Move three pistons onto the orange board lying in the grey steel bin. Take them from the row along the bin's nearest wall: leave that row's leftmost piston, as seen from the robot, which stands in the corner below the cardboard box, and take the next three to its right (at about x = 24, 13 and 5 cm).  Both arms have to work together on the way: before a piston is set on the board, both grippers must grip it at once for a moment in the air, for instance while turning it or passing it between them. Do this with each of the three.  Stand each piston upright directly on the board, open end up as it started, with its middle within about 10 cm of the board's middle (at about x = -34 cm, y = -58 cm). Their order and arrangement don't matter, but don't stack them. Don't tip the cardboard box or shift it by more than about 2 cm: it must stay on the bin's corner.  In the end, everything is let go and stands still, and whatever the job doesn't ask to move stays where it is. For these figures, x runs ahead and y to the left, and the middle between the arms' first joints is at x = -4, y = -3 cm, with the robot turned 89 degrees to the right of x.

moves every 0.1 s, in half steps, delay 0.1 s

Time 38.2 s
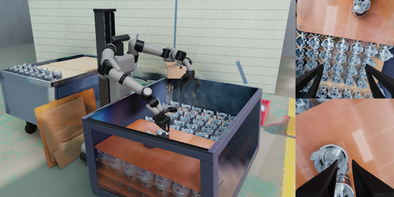C520 R525673600535592516551495414029e438587633 L562636650488595470408501540089e536590744

R477452593498492502500 L494500502
R470488626500486502500 L494502502
R468506626498484504500 L494502500
R470512622498484504500 L494500500
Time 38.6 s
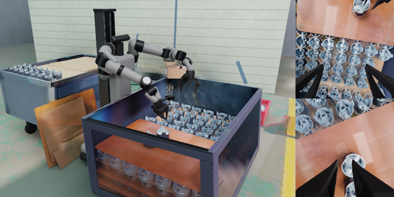C520 R521667623533592519558496419029e431578635 L562636650488595470408501540089e536590744

R478508623498482502500 L494500502
R488512627500480502500 L494500502
R492516629500480504500 L494502500
R503520632498480504500 L494502500
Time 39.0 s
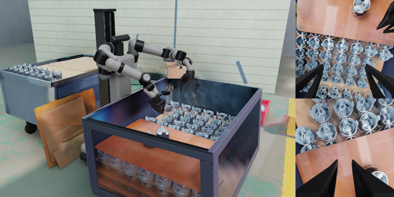C520 R519668648530592524568497427029e432576636 L562636650488595470408501540089e536590744

R511520640500478502500 L494500500
R517524635500478502500 L494500502
R519528633500478504500 L494500502
R525532637500478504500 L494502500
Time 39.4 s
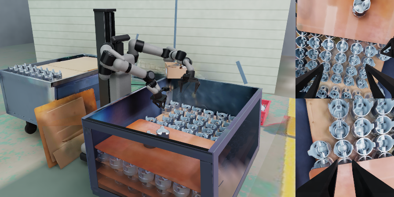C520 R523671674525593527577498437029e443578638 L562636650488595470408501540089e536590744

R533528639502478502500 L494502500
R537528636502478502500 L494500500
R536532628500480502500 L494500502
R539532630500486502500 L494502502
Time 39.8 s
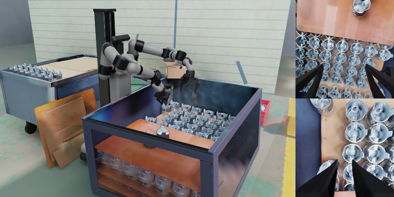C520 R530675701520593532586499449029e461586644 L562636650488595470408501540089e536590744

R537530632500488502500 L494500500
R539534632500492500500 L494500500
R539538630 L494502500
R536544624 L494502500
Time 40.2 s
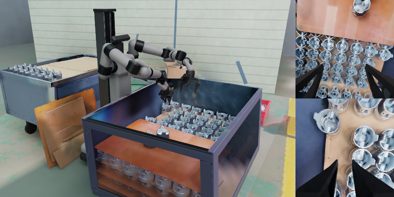C520 R539681725518593532588499452029e478597657 L562636650488595470408501540089e536590744

R534546618 L494500502
R527544595 L494500502
R520540577 L494500500
R510540546 L494502500
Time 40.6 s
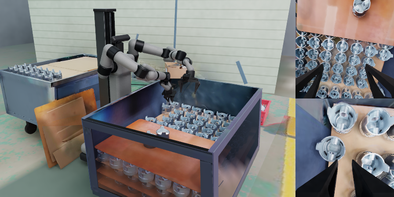C520 R545688745517592534588501453029e488606671 L562636650488595470408501540089e536590744

R505540526 L494500500
R502520510 L494500502
R508498502 L494500502
R506494500 L494502500
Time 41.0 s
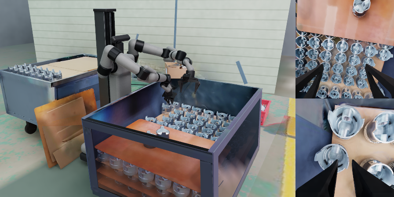C520 R546692749517592534588501452029e489609677 L562636650488595470408501540089e536590744

R504498498 L494502500
R500504496 L494500502
R500504496 L494500502
R502502498 L494502500
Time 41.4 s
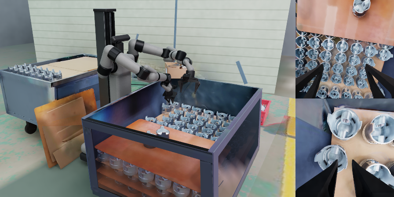C520 R547691748518593534588501452029e490609677 L562636650488595470408501540089e536590744

L494502500
L494500500
L494500500
R500504496 L494500502
L494502502
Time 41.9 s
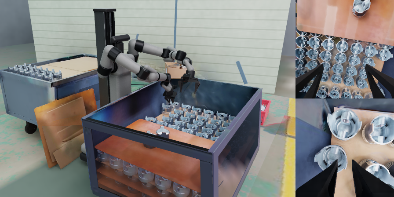C520 R547691749518593533588500453029e490609677 L562636650488595470408501540089e536590744

L494502500
L494502500
L494500500
L494500502
L494500502
L494500500
L494502500
L494502502
L494500502
L494500500
L494502500
L494502500
L494500502
L494500500
L494500500
R502516500 L494502500
R502532500 L494500502
R500546502 L494500502
R497546512 L494502502
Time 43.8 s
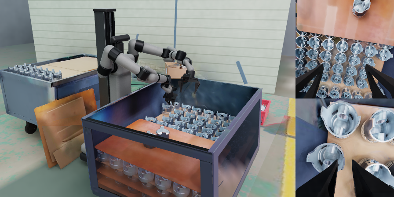C520 R547697747519593532588499452029e489611678 L562636650488595470408501540089e536590744

R497534514 L494502500
R497524514 L494502500
R499508512504500502470 L494500500
R498500506502500502470 L496500502
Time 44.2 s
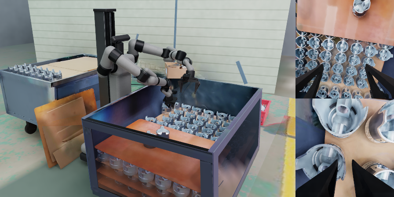C520 R547703748518593532588499452017e489614680 L562636650488595470408501540089e536590744

R500496504502500500483 L494500502
R500498502502500500491 L494502502
R498498504502500500491 L494502500
R500498502500500500491 L494500500
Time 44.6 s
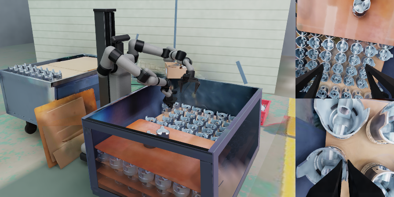C520 R547703748518593533588500453010e489614679 L562636650488595470408501540089e536590744

L494500500
L494502502
R498498504 L494502502
R498498504 L494500500
L494500500
L494500500
L494500500
L494502500
L494502502
L494500502
L494500500
L494500500
L494502500
L494502502
L494500502
L494500502
L494502500
L494502500
L494500500
L494500502
L494500502
R498482500 L494502502
R498464500 L494502500
R495430480 L494500500
R488406459 L494500500
R474396427 L494502500
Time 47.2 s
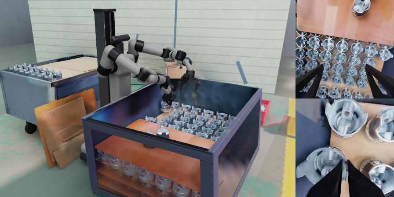C520 R544691746517593534589500454010e487608672 L562636650488595470408501540089e536590744

R469398405 L494502500
R469400393500504498491 L494500502
R469402391502504496491 L494500502
R464420382513506489491 L494502502
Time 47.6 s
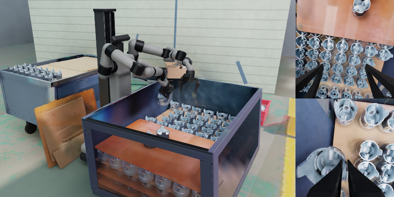C520 R535672728518593534589500454010e475595654 L562636650488595470408501540089e536590744

R464434374523508483491 L494502500
R465454356529512479491 L494500500
R466468347533514476491 L494500500
R462474350537514474491 L494502502
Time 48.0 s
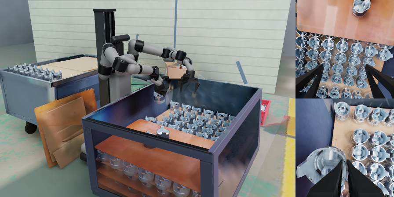C520 R527661704531580551587498450010e448586637 L562636650488595470408501540089e536590744

R459478354537512476491 L494502502
R459480356537512476491 L494500500
R463478356537512476491 L494500500
R478480347535512474491 L482504495500502506500
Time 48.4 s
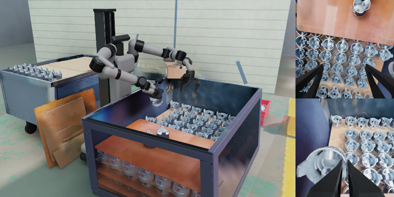C520 R519656678547556568583498445010e421586632 L562636650488595470408501540089e536590744

R488484342533512474491 L467508490498504506500
R507484351537512474491 L437514477491514510500
R517488361539508476491 L410520466485524515500
R534492370537508476491 L400530465481530519500
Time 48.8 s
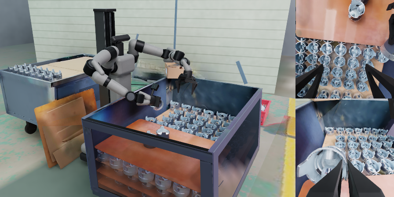C520 R519653647559530575579498438010e417594630 L552637645482592466413501549089e536594745

R544494382533506476491 L400528463479530519500
R546494410523504483491 L412522470483526517500
R545494430515502487491 L429518476487520515500
R534490454508500494491 L445512481493512510500
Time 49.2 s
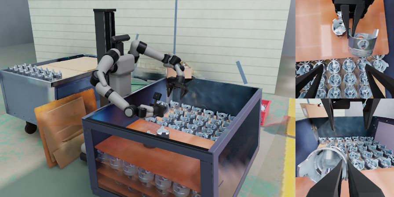C520 R527653627563512576577501436010e425606628 L537642640468586460423501563089e537602745

R528486465504502496491 L449508485496506508500
R513490485 L472502491
R508492492 L488500499
R502494496 L496502504
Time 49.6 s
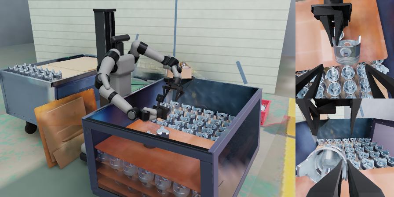C520 R530653623564510576576501435010e429610628 L532642637466584458424502566089e537605744

R502494496 L496502502
R504492496 L494502502
R504492494 L494502504
R504492496 L492500502
R502492496 L494500502
R502492494 L494500502
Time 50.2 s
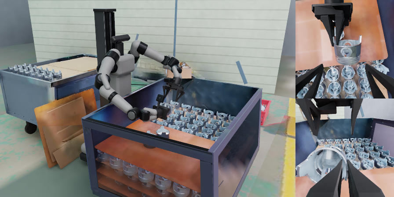C520 R530653623564510576576501436010e429610628 L533643637466584458424502565089e537605744

R502492494 L492502502
R502492494 L492502504
R502492494 L494500502
R502492494 L494500502
R502490494 L492500502
R502492494 L492502504
R502492494 L492502502
R502492496 L494502502
R504490496 L494500502
R504492494 L494500502
R502492494 L492500502
R502492496 L492502502
R502492496 L494502502
R502492496 L494500502
R502492494 L494500502
R502492494 L494500502
R502492496 L494500502
R502492496 L494502502
R502492494 L496502502
R502492494
R502492496
R502492496 L492516498502498500500
R502492496 L484532497502496502500
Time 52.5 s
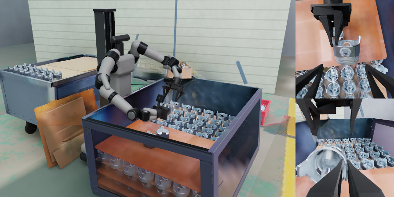C520 R530653623564510576577501436010e429610628 L532643638465584459424500565089e537606744

R502492494 L475552489502494504500
R502492494 L473560483502494504500
R502494496 L473554477
R502494498 L481546477
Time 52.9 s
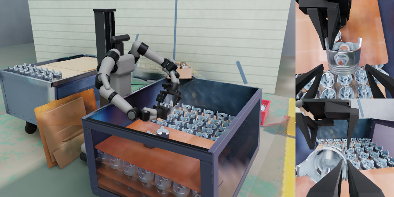C520 R530653623564510576576501436010e429610628 L527653635463583459423497563089e536610742

R502494498 L489536483
R502494498 L489528487
R502494498 L498514492500500498486
R502494496 L500502496500500498486
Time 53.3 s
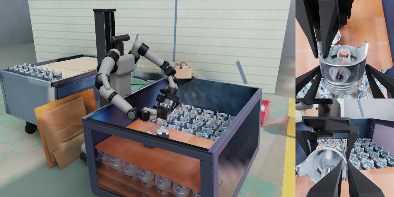C520 R530653623564510576577501436010e429610628 L526658633464584459422497562084e534614739

R502494496 L498498498500500500492
R502494496 L500498498500500500493
R502494496 L500498498500500498493
R504494496 L500500498500500498493
R504494498
R502494496
R502494496
R502494496
R504494496
R504494496
R504494498
R504494498
R502494498
R502494498
R502496498 L498500500500500500514
R502496498 L498500502500500502508
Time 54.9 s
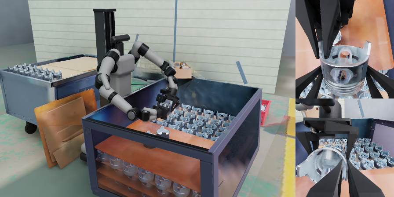C520 R530653623564510576577501436010e429610628 L525658632464584459422497562083e534614739

R502496496 L504486508500500502506
R502496498 L517470513
R499496480 L527442529
R496496462 L540420540
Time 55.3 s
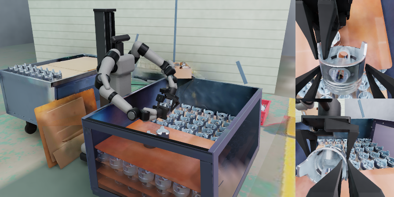C520 R529652623563510577577500437010e429609628 L526654634463584459423497563089e535611741

R495500436495518514491 L544420542
R488506430492530530491 L540432536
R486500429488538539491 L527450529
R488490428486540539491 L521458523
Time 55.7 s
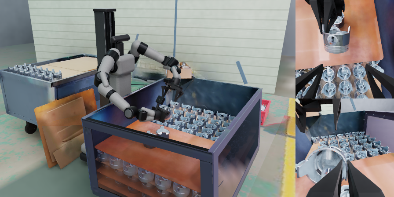C520 R528654609573524564563510423010e427604628 L532641640464584459422497563089e537605746

R491490432484540539491 L513478513
R491494436484538541491 L510492505
R489496436484538541491 L506500504
R489492436484538541491 L506498504
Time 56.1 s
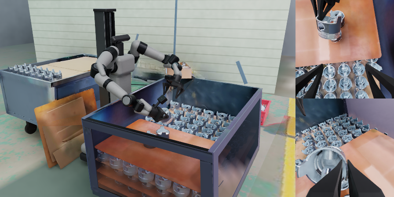C520 R525655596577552538534518408010e424592629 L533639641464584459422497563089e538603747

R489490436484538539491 L506496502
R493492438484538539491 L506496502
R495502438484538541491 L506496502
R491508438484540541491 L506496504
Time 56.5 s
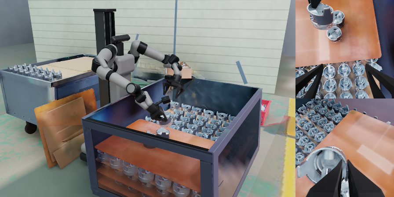C520 R523655583565575512501514401010e429586631 L533639641464584459422497563089e538603747

R493522446486540541491 L506496504
R498530454486538541491 L506496502
R502556470486532537491 L508496502
R505576486488528531491 L506496502
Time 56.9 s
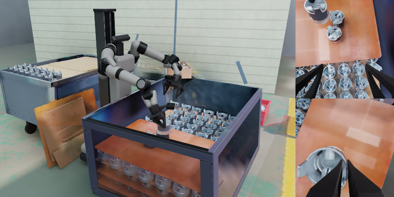C520 R520662573542590488471501404010e441588632 L533639641464584459422497563089e538603747

R504594498495514518491 L506496504
R496602502498504508491 L508496504
R492582498 L506496502
R488558493 L506496502
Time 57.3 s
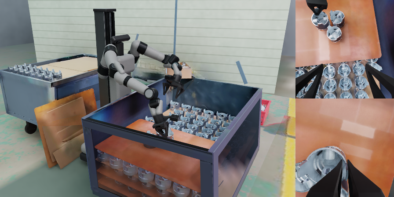C520 R521680574535593485465498406010e450596633 L533639641464584459422497563089e538603747

R497526488 L506494502
R502514492 L506496504
R500514496 L506496504
R496516496 L506496502
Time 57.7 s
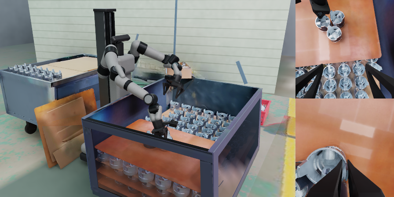C520 R521684573535592484465497406010e452599633 L533639641464584459422497563089e538603747

R496516494 L508496502
R494518494 L506496502
R494520496 L506496504
R492524496 L506496504
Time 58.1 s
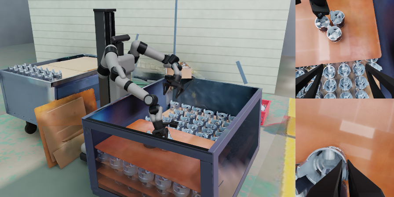C520 R522685572536592484465497406010e452600634 L533639641464584459422497563089e538603747

R490524499 L506496504
R488522499 L506496502
R486520501 L508496502
R486520499 L508496502
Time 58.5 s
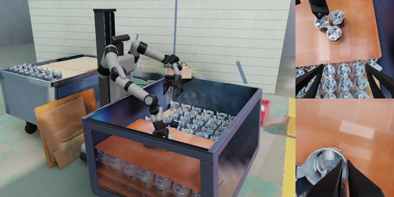C520 R523685572536592483465497406010e453600634 L532639641464584459422497563089e538603747

R486520501 L506496504
R486520499 L506496504
R486520501 L506496504
R486520501 L506496502
R486520501 L506496502
R488520501 L506496504
R488520501 L508496504
R486520501 L506496502
R486520499 L506496502
R486520501 L506496504
R486520501 L506496504
R486520501 L506496502
R488520501 L506496502
R488520501 L506496502
R486520501 L506496504
R486520501 L506496504
R486520501 L506496502
R486520501 L506496502
R486520501 L506496504
R488520501 L506496504
R488520501 L506496502
R486514499500500506522 L506496502
R486510501500500506522 L506496504
R486504501500500506518 L506496504
R488496501 L506496502
R490484499 L508496502
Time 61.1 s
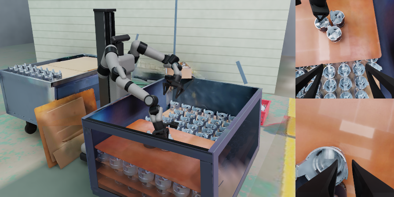C520 R522685572535592484465497407029e453599634 L532639641464584459422497563089e538603747

R490470499 L506496502
R492442500 L506496504
R488420499 L508496504
R473408513 L506496502
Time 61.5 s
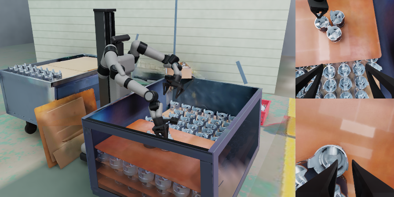C520 R522675573535593485465498406029e448594633 L532639641464584459422497563089e538603747

R456414532 L506496502
R440446539 L506496502
R435470531496502504500 L506496504
R449488523 L506496504
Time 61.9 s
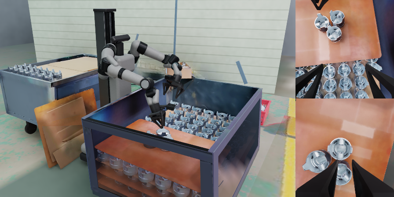C520 R515661581535592484465497406029e437585632 L532639641464584459422497563089e538603747

R467494514 L506496504
R482498503 L506496502
R490502501 L506496502
R490506499 L506496502
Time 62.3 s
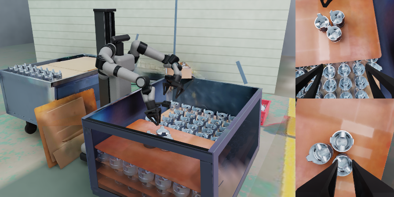C520 R512660584535592484465497406029e432582632 L533639641464584459422497563089e538603747

R490508499 L504496502
R490508501 L504498502
R492508500 L506498502
R492508498 L504496502
R492508498 L504496502
R492508498 L504496502
R492508498 L506496502
R492508498 L504496502
R492508498 L504498502
R494506498 L504498502
R496504498 L504498502
R496502500 L504498502
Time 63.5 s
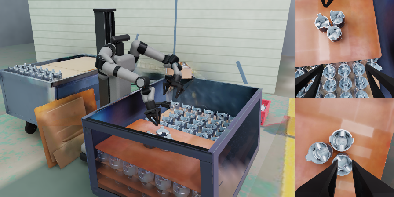C520 R511660584534592484465496406029e431582632 L533639642464584459422497563089e538603747

R496502500 L504498502
R496502498 L504498502
hold
hold
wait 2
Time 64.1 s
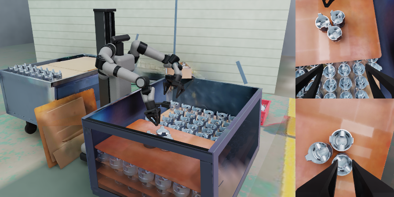C520 R511660584534592484465496406029e431582632 L533639642464584459422497563089e538603747

hold
hold
hold
hold
